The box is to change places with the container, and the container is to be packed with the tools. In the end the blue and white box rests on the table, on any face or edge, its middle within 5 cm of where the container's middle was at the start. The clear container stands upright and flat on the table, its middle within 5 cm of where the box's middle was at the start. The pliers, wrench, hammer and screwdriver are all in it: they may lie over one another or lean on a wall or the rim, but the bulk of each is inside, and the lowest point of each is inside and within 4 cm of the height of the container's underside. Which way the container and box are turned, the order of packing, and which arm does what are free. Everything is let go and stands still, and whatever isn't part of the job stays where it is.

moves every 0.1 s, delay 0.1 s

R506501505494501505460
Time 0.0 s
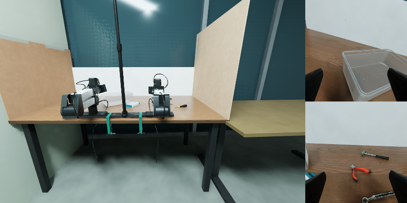C515 R508548538496504600600497505093 L377547535484509598596480518093

R512501510488501510460
R515498513484502515467 L513500503494501503500
R512487514486500518484 L526501506488501505500
R510485514487501520493 L531497508484499507500
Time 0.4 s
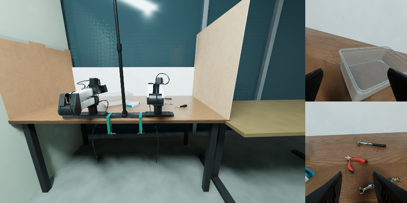C515 R513553541500522598600505498042 L382550536489515598598482513093

R510488514486501520500 L524486508486494508500
R509490514486503519500 L520482509487492508500
R510489515487504518500 L521483510488493508500
R511490515487506518500 L524483511489495506500
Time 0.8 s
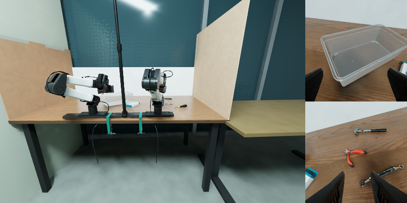C515 R518554544499543590597522490039 L396553538493538592600497509093

R512491515487508517500 L528483512489496505500
R512492515487510516500 L532483513489498504500
R513492515487511515500 L536483515489500502500
R515494515487513514500 L537484515489501501500
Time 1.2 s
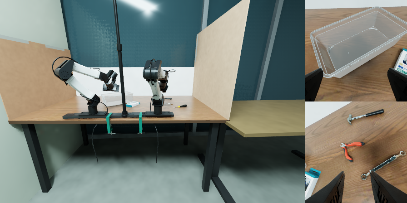C515 R522556548497561579591534476039 L406553540488556582599511507093

R516496515486514512500 L540486515488503501500
R516497514486516511500 L543488514486505500500
R517498514486517510500 L546491514485506499500
R517500513486518509500 L546495513484508499500
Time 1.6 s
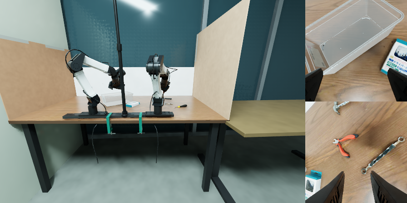C515 R525560550496577564582539458039 L417552543486570570598519500093

R516502513485518508500 L546498512483509499500
R515504512485519507500 L543503511482511499500
R515505512485520506500 L542507510482512498500
R514507511485520505500 L538512508481513498500
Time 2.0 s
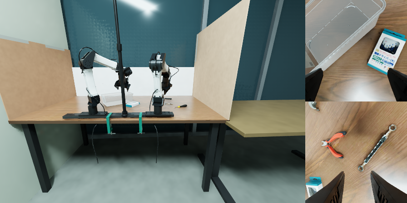C515 R528564552497589546569535437039 L430554546489583554597520488093

R512508511485520504500 L535515508480514499500
R510510511485520503500 L530519507480515498500
R508511510484520502500 L526523508480515497500
R507511510485520500500 L521525506481515497500
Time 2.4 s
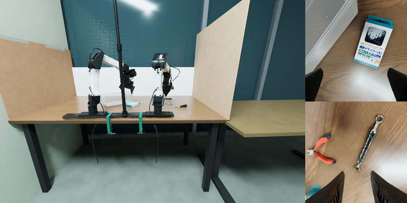C515 R531569553498596526554523419039 L439561547494594535595516473093

R506511510487518499500 L519523505483515496500
R506508509490516498500 L515519504486513496500
R505506507492513498500 L512515504489511496500
R504504507494511498500 L510512505492509496500
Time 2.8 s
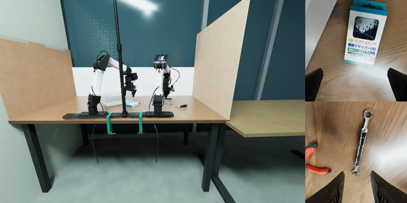C515 R533574553500599510540509409039 L443570547498599517591509459093

R503504507496508497500 L508510505494508497500
R502503507496507497500 L507507506495507497500
R502503506496506498500 L506506507496506497500
R502502507497506498500 L505506507496505497500
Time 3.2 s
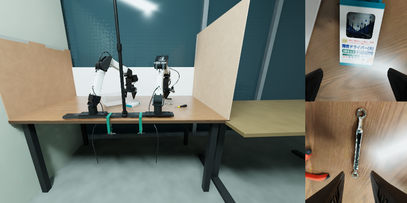C515 R533576553501600504533503406039 L444574547500600510588504453093

R502503506497505498500 L505507506496505498500
R502502506497505498500 L505506506496504498500
R502501507498503498500 L505503507498503498500
R502499507499502498500 L504500507499503498500
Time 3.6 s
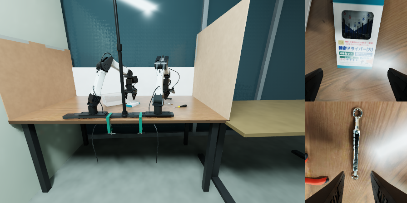C515 R533578553501600499529499404039 L444577547501600505587502451093

R501498507 L504498507
R501498506 L504498508
R501498506 L504499508
R501499504 L503499507
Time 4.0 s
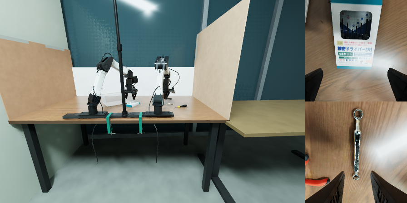C515 R534578554501600499528499404039 L445577547502600504586501449093

R501499502 L502500505
R500500501 L502499503
L501500502
hold
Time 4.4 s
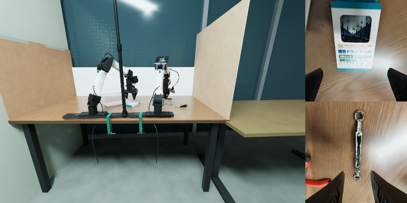C515 R534578555503600499527498404039 L445577548502600504586500448093

hold
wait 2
R503511499501502500500 L502510504501501500500
R506522498501503500500 L503520508501502500500
R504522494 L502519506
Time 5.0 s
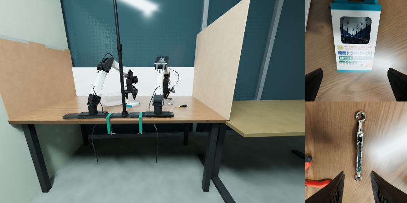C515 R534578556503600501527500404039 L446578549503600505585500448093

R502527487496503501500 L499522501
R502526489497503501500 L499521500
R502527488497503501500 L497524498
R502520487496502501500 L494521493497501502500
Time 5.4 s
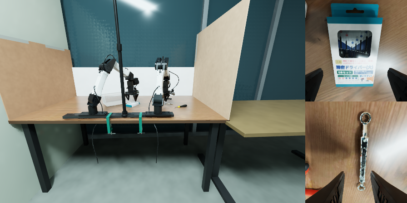C515 R534585556503600501526501403039 L448583553505600507585500447093

R501517488497502501500 L493520493497501502500
R501516491 L494518494
R501517490 L494518493498500502500
R500517489497501501500 L494518492497500502500
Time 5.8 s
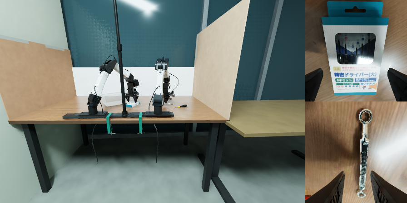C515 R534589556503600501525500403039 L448587553505600507584500446093

R500516489497501501500 L495517493497500502500
R499516490 L495517493498500502500
R499516490 L495517493
R500513489 L494514492
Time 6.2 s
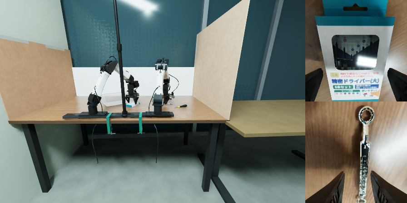C515 R534592556503600501525500403039 L448590553505600506584499446093

R500510489 L494512492498500502500
R501508490 L494510492498500502500
R501507490 L494509492
R501507490 L494509492498500502500
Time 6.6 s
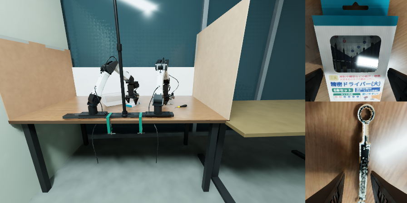C515 R534593555503600500525499403039 L448591553505600506584499446093

R500505493 L494509492498500502500
R501503496 L496506494
R501502497 L498503497
R501502497 L499501499
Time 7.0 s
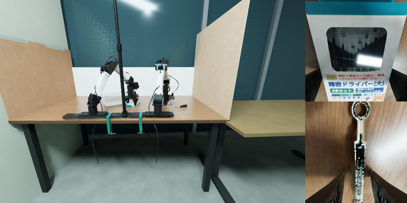C515 R533594554503600499525498403039 L447593552503600505584500446093

R501502497
R501502497
R501502497
R501502497
R501502497
R501502497
R501502497
R501502497499500500462 L501500499500500500462
R501502497499500500462 L501500499500500500462
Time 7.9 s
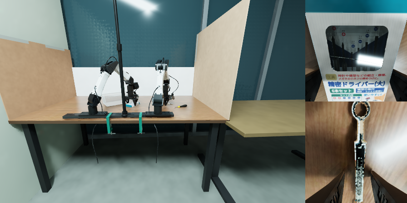C515 R534594554503600500525499403027 L447593551503600504584499446085

R500502495499500500486 L500500500500500500478
R500502495498500500491 L500500500500500500480
R500502495498500500491 L500500500500500500481
R500502495498500500491 L500500500500500500481
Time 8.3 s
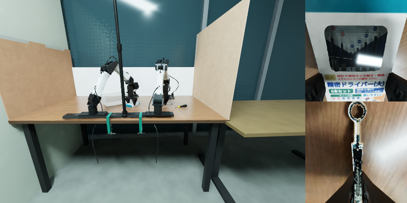C515 R534594555503600501525500403010 L447593551503600504584499446074

R500502495 L500500500500500500481
R500491495 L500489500
R500479495 L500478500
R501466498 L501464501
R502453509505500499490 L503452504
R504456520510500498490 L507456509505500496490
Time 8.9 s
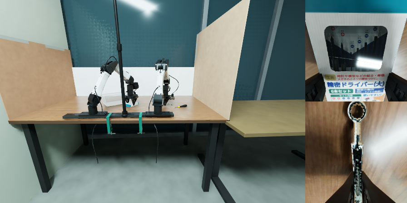C515 R533592548501599489525490404010 L445591548499600499584500446074

R505464524512500497490 L512462515508500494490
R504475519509500498490 L510470513507500494490
R503480516507500498490 L508475510506500496490
R503480517508500498490 L508476509505500496490
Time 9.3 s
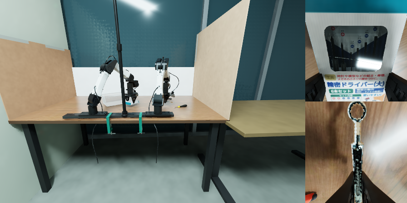C515 R533587549502600492525492403010 L445587549500600499584500446074

R503480517508500498490 L507476510506500496490
R502483513507500499490 L507479509505500496490
R501488509505500499490 L504485505503500497490
R499494504 L502494502
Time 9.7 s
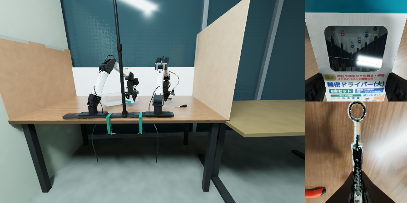C515 R534583553503600498524497403010 L447582551503600504584499446074

R498498502
hold
hold
hold
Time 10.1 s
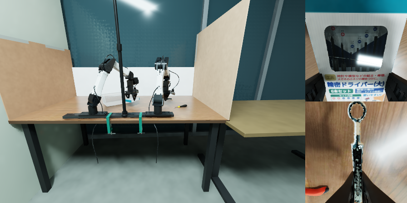C515 R534582554503600499524498403010 L447581551503600504584499446074

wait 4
R498486500501499501490 L503488498
R497473500502498502490 L507475496
R493463504504497502490 L510462499
R490460507506496502490 L512456501503500498490
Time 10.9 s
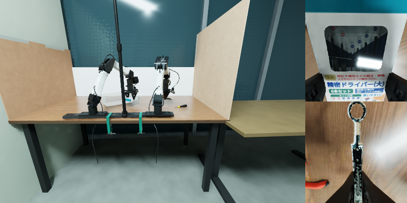C515 R534577553502600499524498403010 L446577550501600501584500446074

R481465507505495503490 L500459497504500498490
R473469508505494503490 L489464495504499497490
R465476510505494503491 L476473490503499498490
R462480510505495504490 L466483487
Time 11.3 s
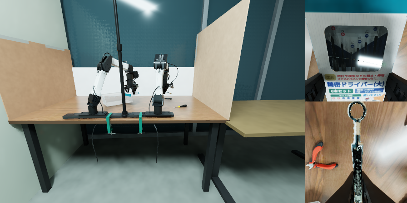C515 R529564555501600504528504404010 L446564549504600504584499446074

R459486509504497504490 L458495483
R457490509503498504490 L457501481497501502490
R455495508503498503490 L458504481497502502490
R455497508503499503490 L459504481498502501490
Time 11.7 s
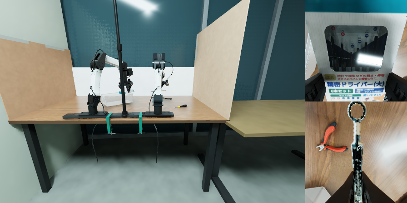C515 R515559558497600509533510406010 L433559544504600506585500448073

R456499507502499503490 L459505481
R456501509503499503490 L460505482
R456501511503500503490 L461506483499503500490
R456503510503500503490 L461507482499503500490
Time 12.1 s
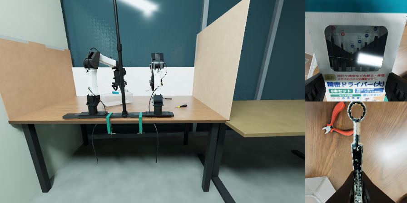C515 R501557559494599512536514408010 L419558539503600505586500449073

R456504511502500503490 L462508482498504500490
R456507510501499503491 L462507482498504500490
R455509511501499502490 L463508481498504500490
R455513510500499502491 L463508479497504500490
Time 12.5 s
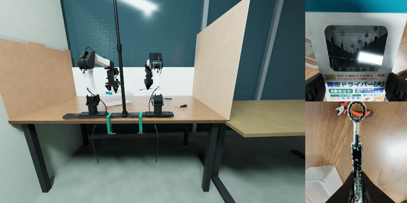C515 R487555562491598519538521410010 L406558534503600507586501450073

R456514509499499501490 L463508479497505500490
R456513510499500501491 L463509479497505500490
R456513511500499501490 L463509479497505499490
R456513511500499501490 L464509478496506499490
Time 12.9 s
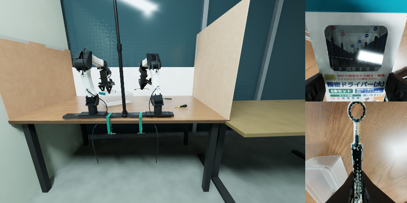C515 R472555565487597521539525411010 L392557529502600508587502451074

R457514510500499501490 L478509484496506499490
R457514510501499500491 L493509489496507499490
R457515510501499500490 L501509493496505498490
R457515511501499499490 L502509493496503498490
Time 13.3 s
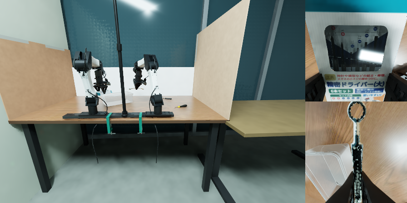C515 R457555567482596524541529413010 L384557526502600508585502448074

R458516511501500499490 L502509494496502498490
R458516511502500498490 L502509494496501498490
R458516511502499498490 L502508495497501498490
R457516511502499498490 L501506497
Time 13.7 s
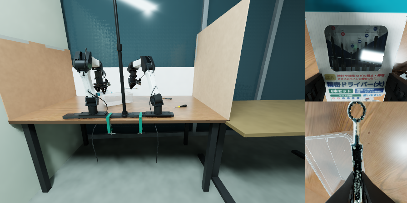C515 R443555570479594526542533415010 L384558525503600506584501446074

R458517511502499498490 L501503499
R459519510501499498490
R459520509501499497490
R459521509501499497490
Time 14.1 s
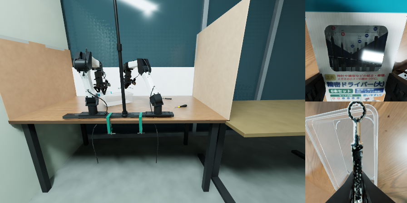C515 R428554574476592530543538418010 L385559524504600504584499446074

R458525509502499497490
R459528509502499498491
R461534508503498497491
R463539507503498497491
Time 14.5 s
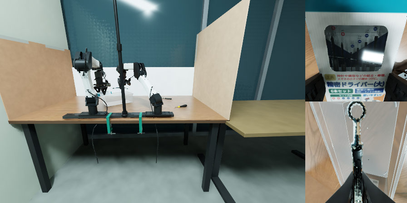C515 R413555576472590533544542421010 L385560524504600504584499446074

R466546507503498497490
R468550507503498497490
R476556505502498496491
R480559504502498495491
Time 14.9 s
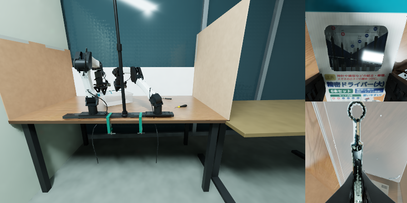C515 R402563579469588536545547424010 L385560524504600504584499446074

R489561501501498494491
R496566497499498492491
R500566495497498490491
R502553495497498491491
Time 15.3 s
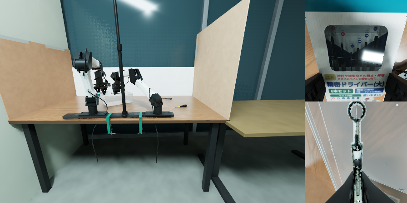C515 R397572581467586539545551426010 L385560524504600504584499446074

R502549495498498492491
R502546495499498493491
R503546493499498492490
R504543493498498492491
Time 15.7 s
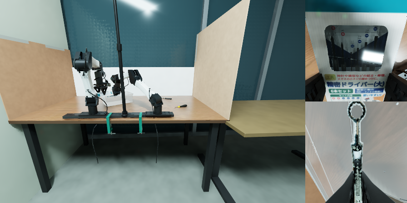C515 R396578581468586539545550426010 L385560524504600504584499446074

R503540493499497492490
R503541494499497493490
R504544493498497492490
R504543492498498492490
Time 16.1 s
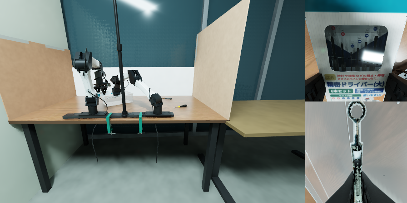C515 R396581581468586539546551427010 L385560524504600504584499446074

R504539493498498493490
R505539492498498492491
R505537492498498492491
R504535493498498493490
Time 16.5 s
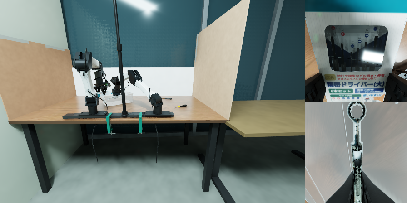C515 R396582581468586539546550427010 L385560524504600504584499446074

R504535493498498493491
R504535492498498493490
R504531493498498493491
R503520496499499495491
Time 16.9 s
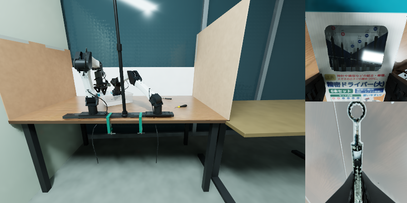C515 R397588580471588538548548427010 L385560524504600504584499446074

R501507499
hold
R500497501
R500497501
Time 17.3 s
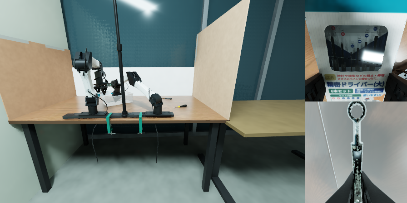C515 R397592579473589537551546427010 L385560524504600504584499446074

R500497500
R500497500
R500498500
R500498500
R500498500
R500498500
R500497500
R499497500
R499497500
R499497501500500501516
R499497500500500501516
R499497500500500501512
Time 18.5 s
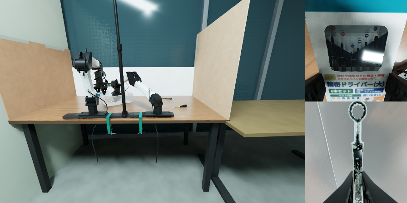C515 R397591579473589538551546427019 L385560524504600504584499446074

hold
hold
hold
R497478502501500503500
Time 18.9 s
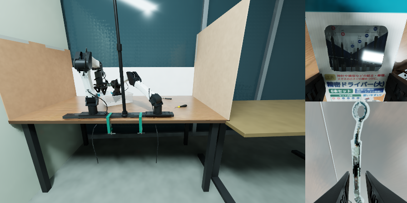C515 R397591580473588538550547427024 L385560524504600504584499446074

R494456505504500505500
R493442506505499507500
R491432508506499508500
R493432506505499508500
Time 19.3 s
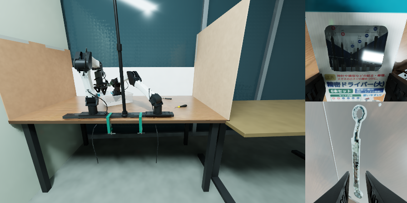C515 R398586578474590536551545427024 L385560524504600504584499446074

R496439505505500507500
R501447503503500505500
R504451503502500504500
R507451503503500504500
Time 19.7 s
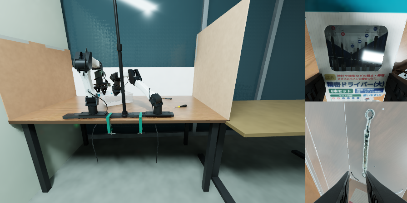C515 R399573577474589536551545427024 L385560524504600504584499446074

R511456501502500504500
R520459498501500502518
R526455498500500501518
R535462496497500498508
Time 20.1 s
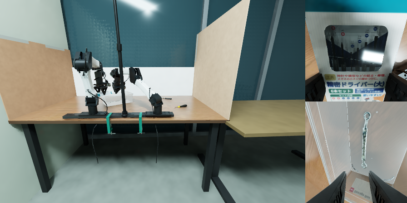C515 R403563574475591534552542426038 L385560524504600504584499446074

R538472496496500496500
R537481497495500496500
R538485494494500495500
R526490497496499497500
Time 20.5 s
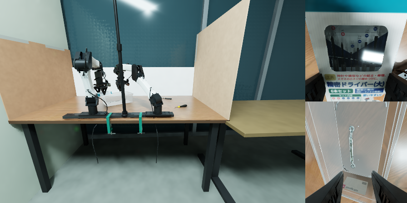C515 R415558570483595526555532422042 L385560524504600504584499446074

R523495498496499497500
R523499497496499496500
R524500496495500496500
R518496500
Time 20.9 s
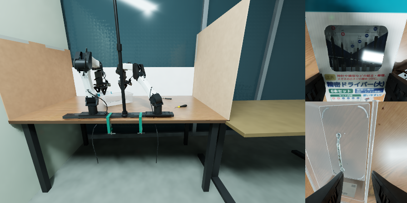C515 R423559567489598519557522421042 L385560524504600504584499446074

R513497502498500499500
R511499501498500499500
R509501503498500499500
R508503504
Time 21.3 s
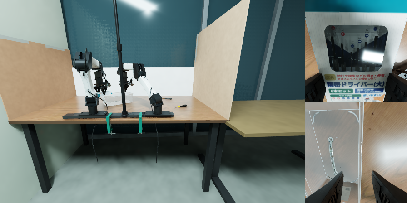C515 R427560566493599515558517420042 L385560524504600504584499446074

R508505504498501499500
R509507503497501499500
R507506505498500499500
R507507505
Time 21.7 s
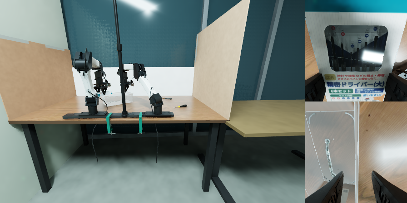C515 R428561565495599513558514420042 L385560524504600504584499446074

R506507505
R505506504
R504503505
R504503506
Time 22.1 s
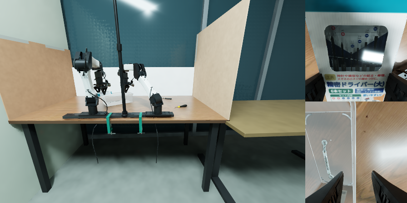C515 R429562565496599512559512420042 L385560524504600504584499446074

R504502506
R504502506
R503502505
R501502503
R499502501
R498502501
